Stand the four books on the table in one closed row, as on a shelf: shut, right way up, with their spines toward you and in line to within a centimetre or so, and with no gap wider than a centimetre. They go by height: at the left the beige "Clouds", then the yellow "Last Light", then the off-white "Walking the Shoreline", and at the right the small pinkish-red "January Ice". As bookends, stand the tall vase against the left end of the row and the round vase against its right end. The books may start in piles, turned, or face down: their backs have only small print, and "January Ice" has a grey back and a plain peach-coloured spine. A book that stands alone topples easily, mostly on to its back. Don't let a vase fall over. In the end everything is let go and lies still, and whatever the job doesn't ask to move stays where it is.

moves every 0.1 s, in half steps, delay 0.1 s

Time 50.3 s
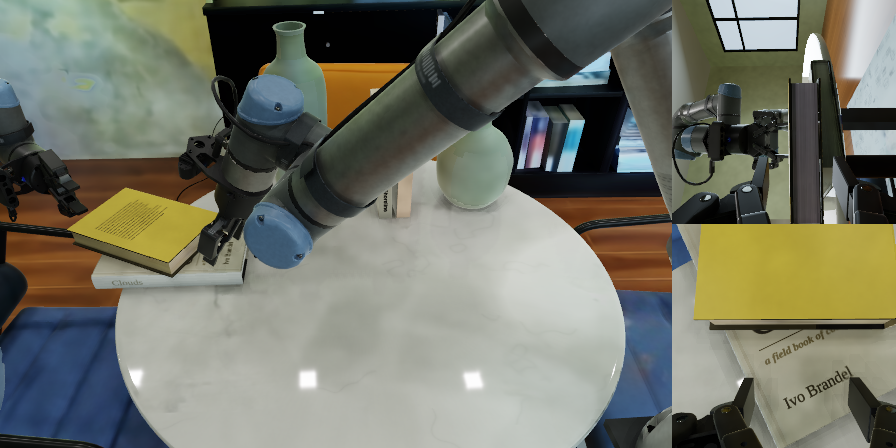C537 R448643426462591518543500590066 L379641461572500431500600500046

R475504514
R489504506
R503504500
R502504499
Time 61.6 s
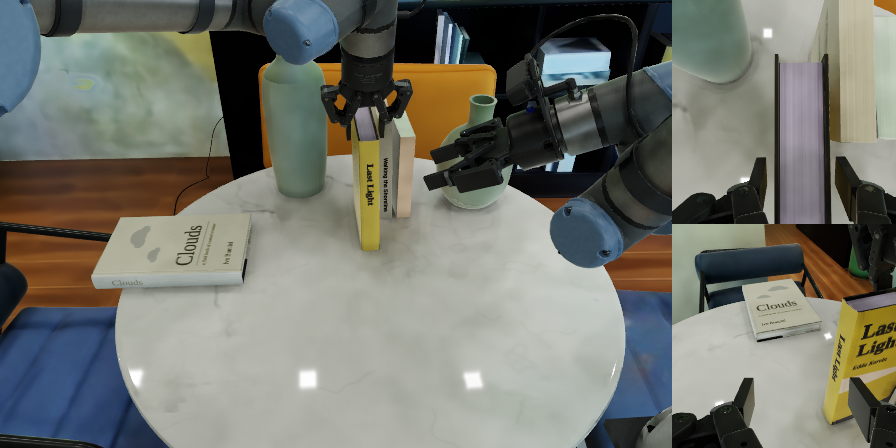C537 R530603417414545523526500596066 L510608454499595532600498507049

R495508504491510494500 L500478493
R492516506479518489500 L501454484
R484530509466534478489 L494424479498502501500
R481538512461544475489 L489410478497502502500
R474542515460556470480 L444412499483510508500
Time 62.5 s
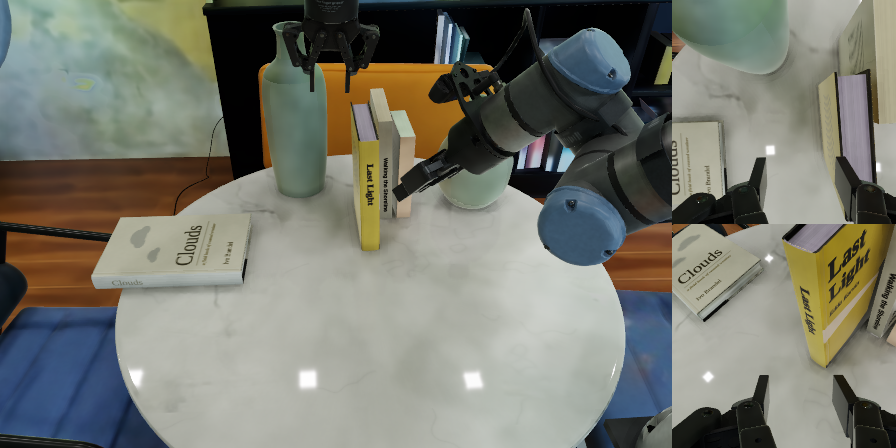C537 R523615422448576539573516566041 L493586454495599513600506497049

R469554521511572474488 L360444508454520499500
R467558523528568481478 L358458498451518492500
R465554524539564488487 L356464489450518487500
R467554523553550500478 L356474476449514479500
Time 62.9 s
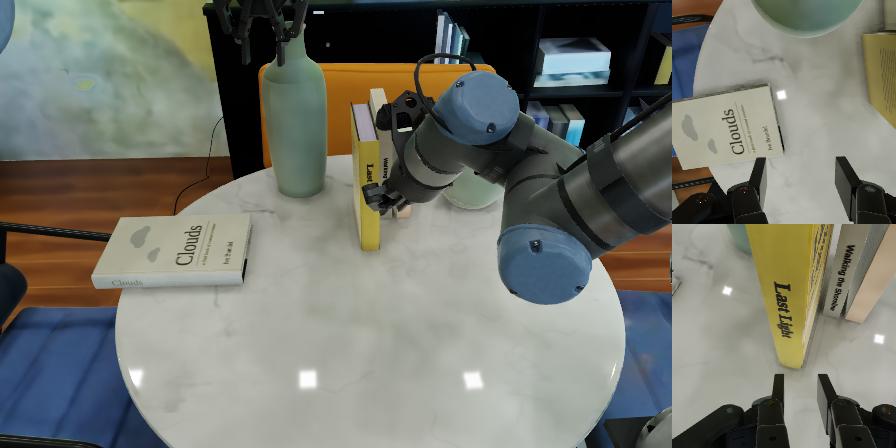C537 R518625426481577561596500529020 L468577455496599485599501484049

R467550523559540508488 L357476468451514472500
R477538533547524509487 L359494456451510462500
R485524544530514507500 L363502448453508455500
R495508549511504504500 L369524443456500443500
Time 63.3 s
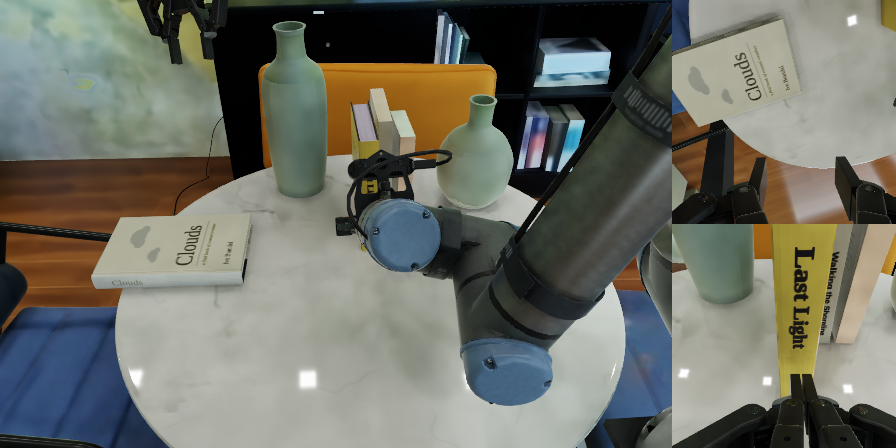C537 R512633431496553585600499506002 L443574449511588455595477479049

R498504547 L375536441462494436500
R501500544 L388562442470486430500
R501502542 L399574446477482430500
R501500542 L413596455486474428500
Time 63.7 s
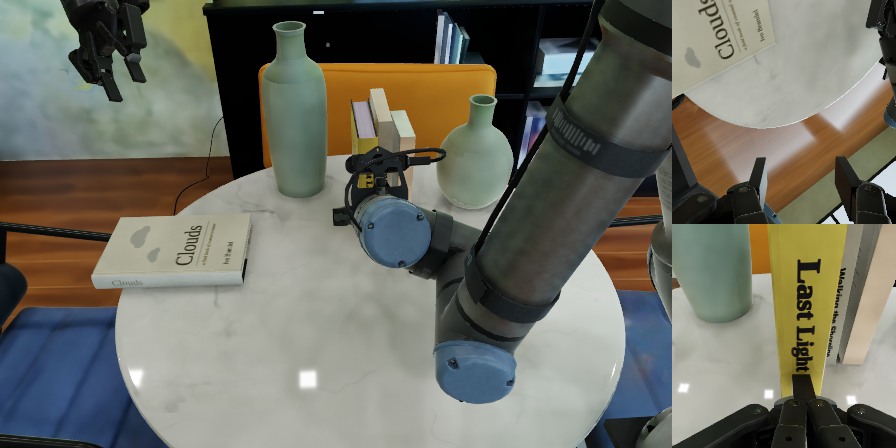C537 R511634439496550586600500505000 L421582438545564438578438492049

R501500542 L419604463494468429500
R501500542 L429620476502462436500
R501502542 L435624484507458440500
R501500542 L441632495511456449500
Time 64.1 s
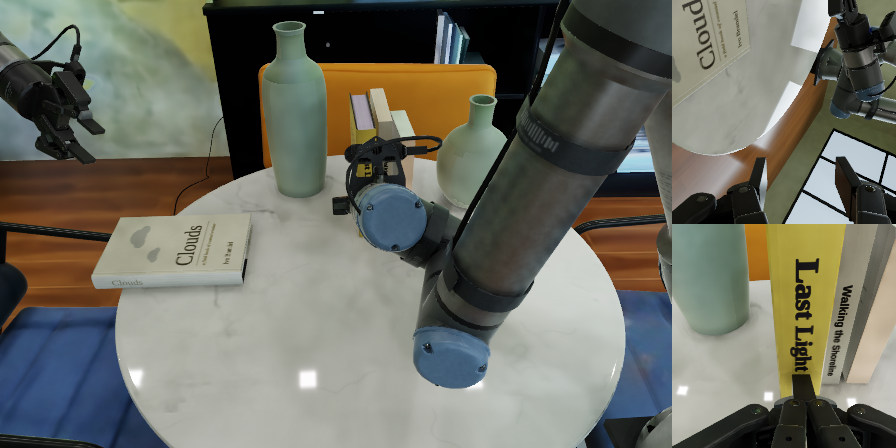C537 R511633446496550586600500505000 L407601432578536448545411507049

R501500542 L442634499512456453500
R500500540 L444636505514456462504
R500502540 L445636507515456464500
R502502539 L449630509517458472505
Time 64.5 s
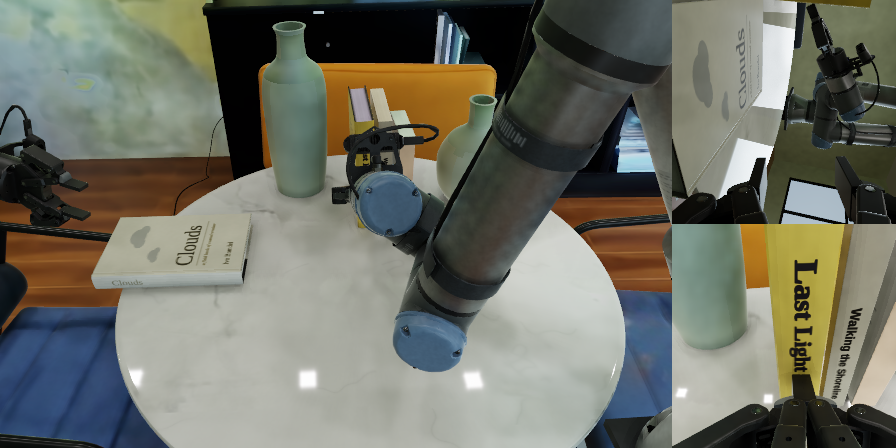C537 R511633453496550586600500505000 L397625432596514474516402508051

R502500536 L452624509515460476500
R503500523 L463596508511470484500
R503500510 L472570506507476490500
L487534502505490496500
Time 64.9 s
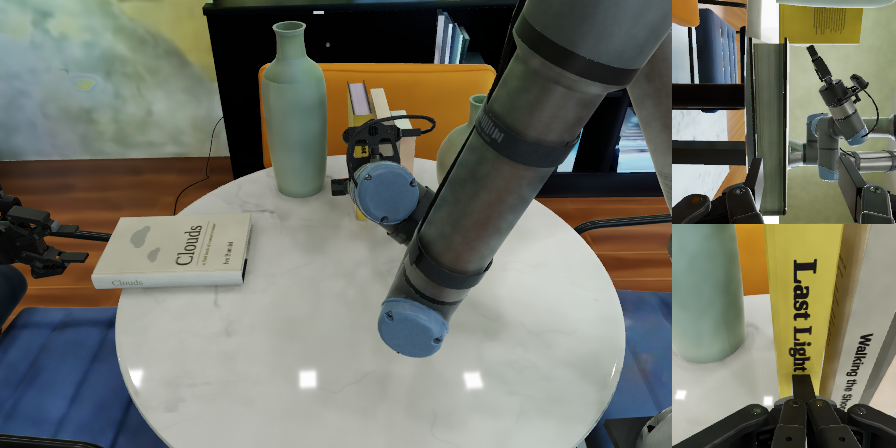C537 R511633458496550586600500505000 L389646433600501497501400501053

L494514502
hold
hold
hold
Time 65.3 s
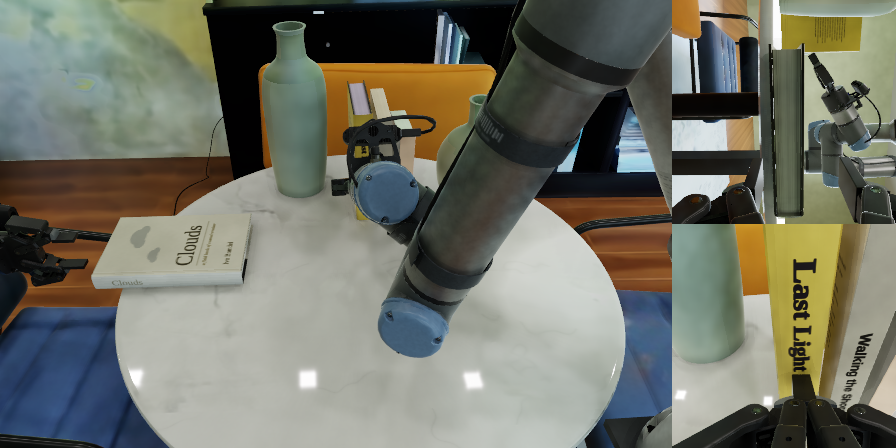C537 R511633458496550586600500505000 L388648434600500500500400500053

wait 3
R499490478500500500514 L518506501
R499482456 L535512503499502498500
R497470437500500500525 L552512503
R499468436501500502513 L554508502
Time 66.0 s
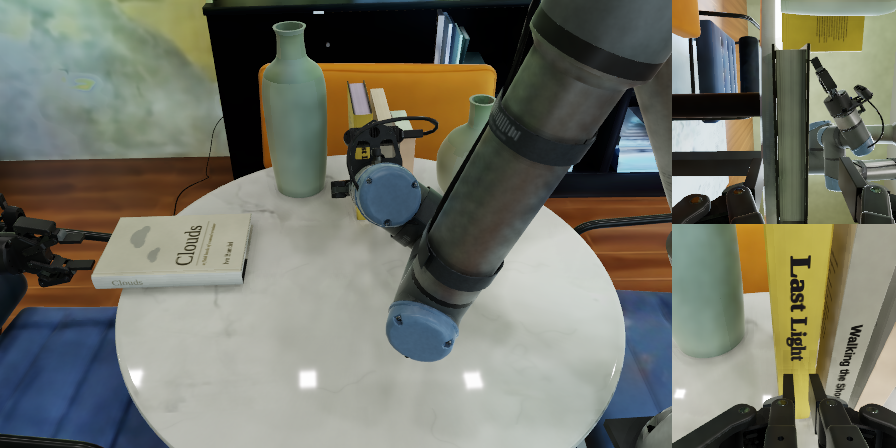C537 R511632454496550586600500504013 L392650434600500500500400500053

R499466436501500502533 L556502501
R502468436501498502522 L553500500
R501472444500498500535 L548498501
R501476452500500500522 L544498499
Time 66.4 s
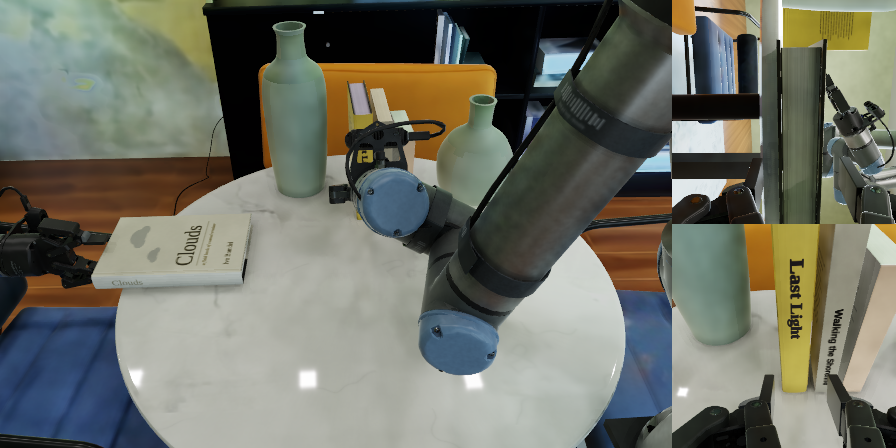C537 R512626443496550586600500505043 L402650434600499499499400501053

R499486473500500500514 L526498501
R499492488 L510500500
hold
hold
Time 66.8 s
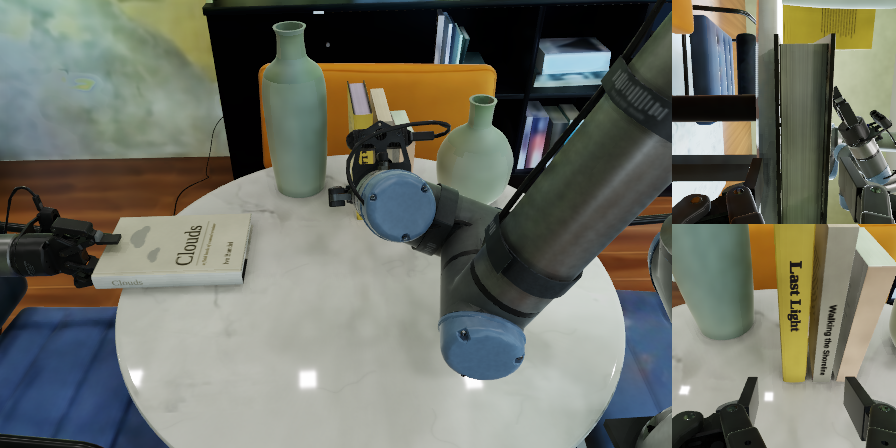C537 R512624438496550586600500505061 L406650434600499499499400501053

hold
L500500500501500502460
L500498500501500502460
L500498500500500500460
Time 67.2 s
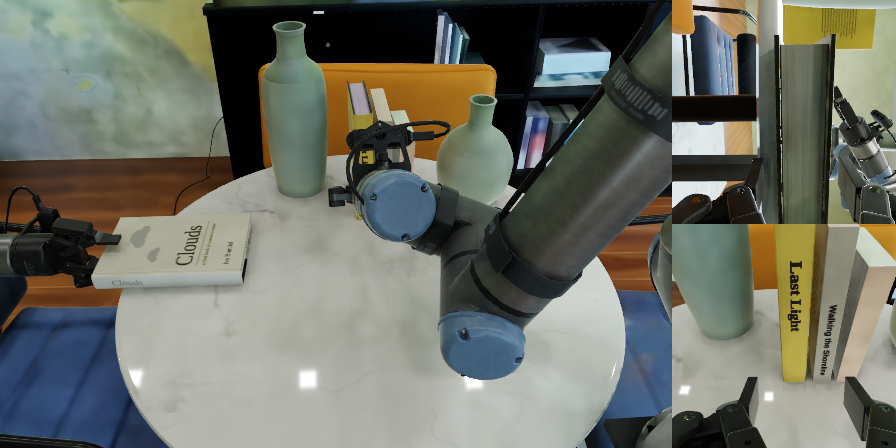C537 R512624438496550586600500505061 L406651434600500499500400500045

L500498500500500500463
L500500500500500500470
L500500500500500500470
L500500500500500500470
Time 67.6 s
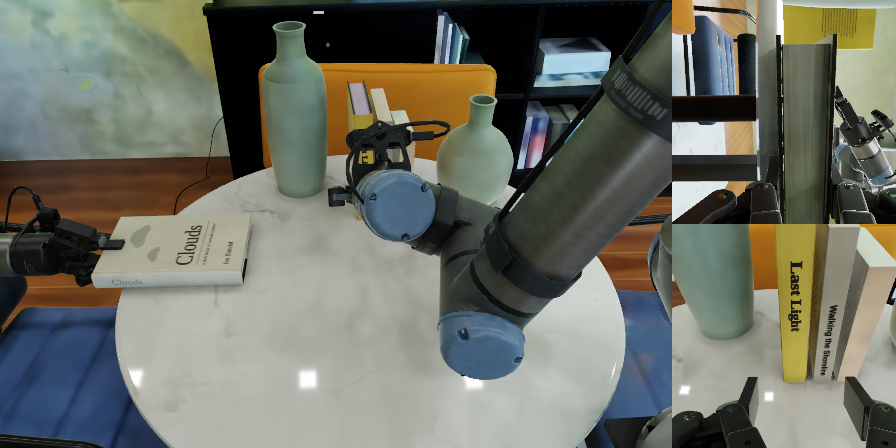C537 R512624438496550586600500505061 L406650434600500499500400500030

hold
hold
hold
hold
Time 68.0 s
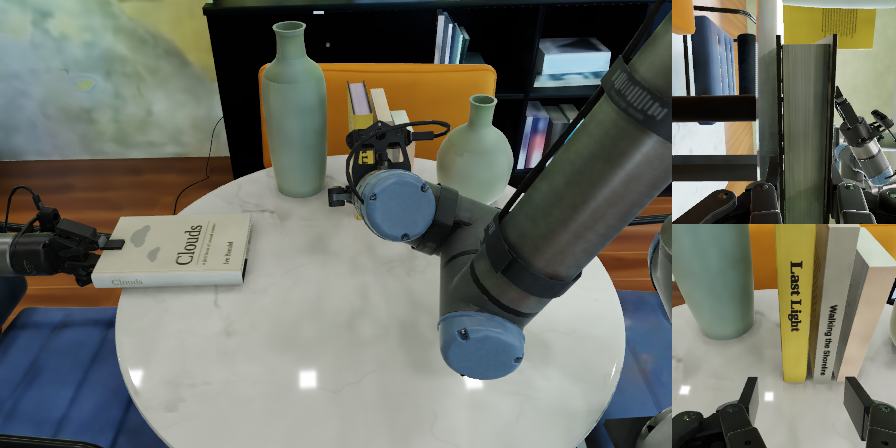C537 R512624438496550586600500505061 L406650434600500499500400500030

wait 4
R516486495497498500500 L500478500
R533472490494496499500 L500456500
R562442483489490498500 L520420490499500508490
R577428479488488497500 L543402480499500518490
R592412476486484498500 L579392468499498536490
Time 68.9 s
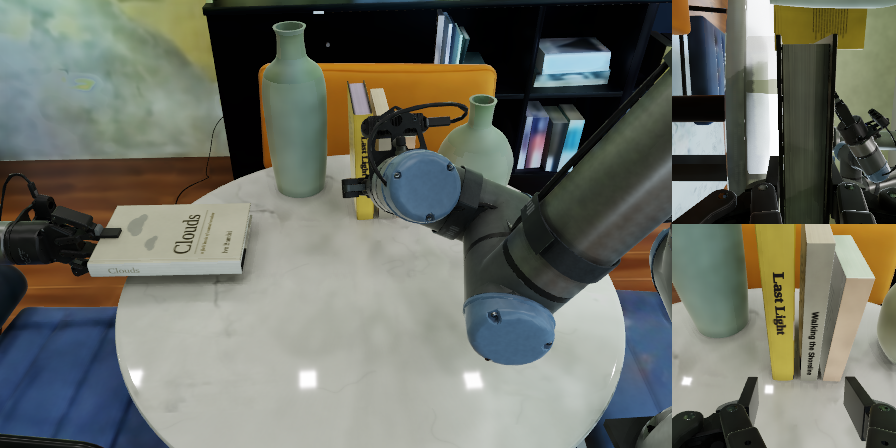C537 R518618436493554584600499509061 L408642433600503499503400501030

R595410473486482498500 L596396465501498547490
R592412476487482500500 L609402465500498553490
R586418478490482500500 L607408472501498552490
R565440483493486500500 L611414481500498553490
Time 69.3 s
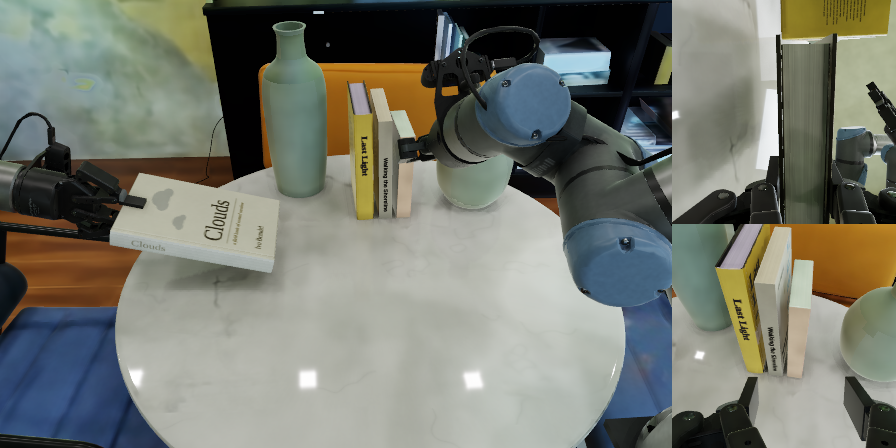C537 R535602431485561578598499520061 L424623427595531500531405501030

R550456487496490501500 L616414485499498556490
R522482493 L626416497498498560490
R509490498 L629418505500498563490
L634428521500498566490
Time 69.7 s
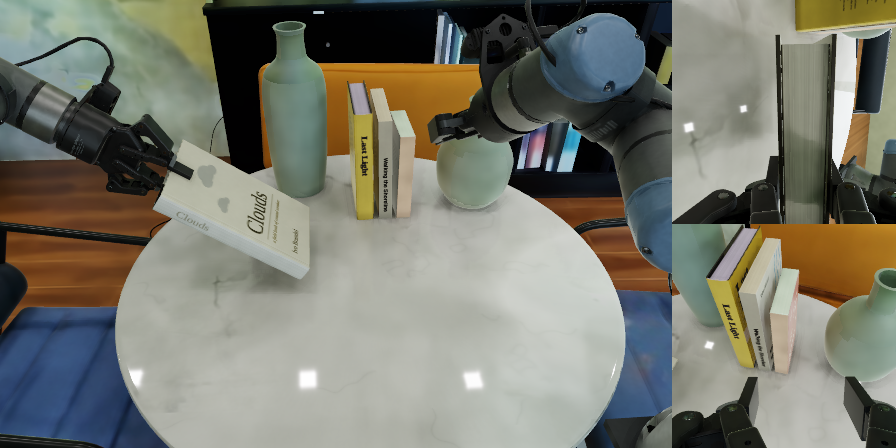C537 R542595429480563575597500525061 L445609425578562501562422502030

L636434530501498567490
L637446549499498568490
L637454554499498568490
L633470570498498567490
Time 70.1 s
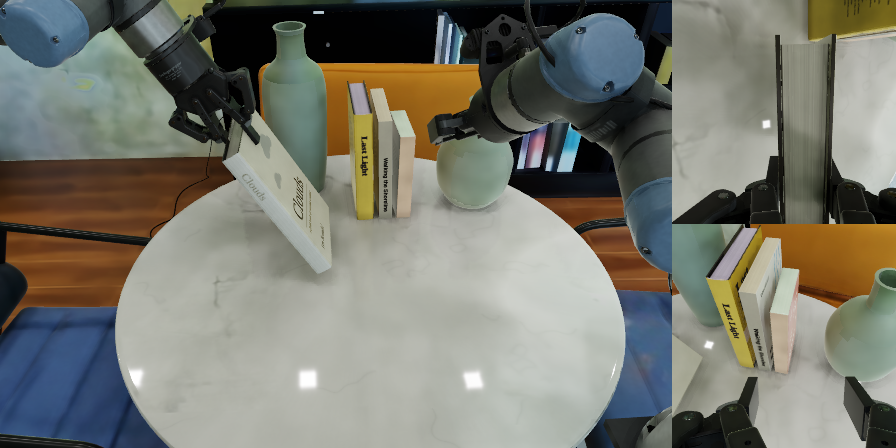C537 R542595429480563575597500525061 L469597431545589501589455503030

L631478577497498565490
L612496585497500552490
L597508585497500540490
L564520572500500520490
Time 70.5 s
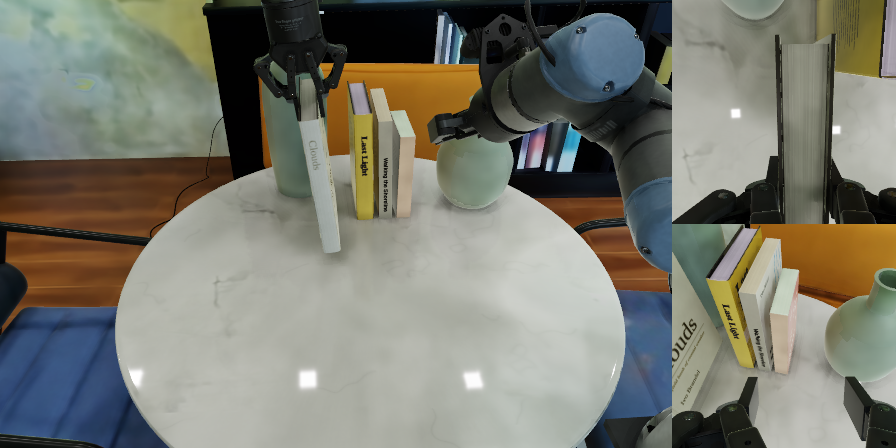C537 R542595429480563575597500525061 L491594445509600500599491505030

L548520559499500508490
L519514528
L510506513
hold
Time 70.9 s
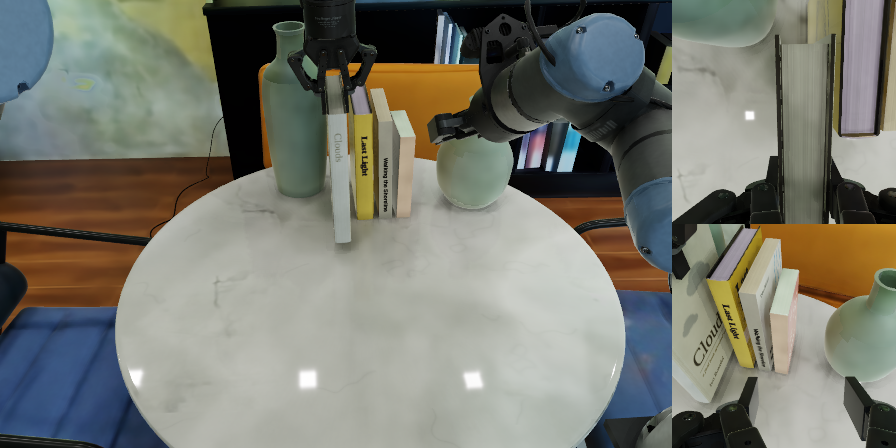C537 R542595429480563575597500525061 L498597455503600499600497504030

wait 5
L511504502
L518512501500498497490
L518520501
L510526500
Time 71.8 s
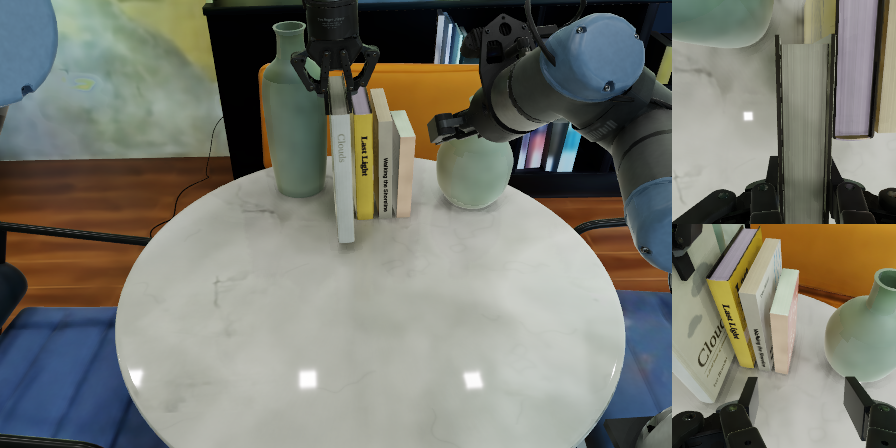C537 R542595429480563575597500525061 L500597455504600500600496505030

L503520500
L502512499
L502506499
L502504499
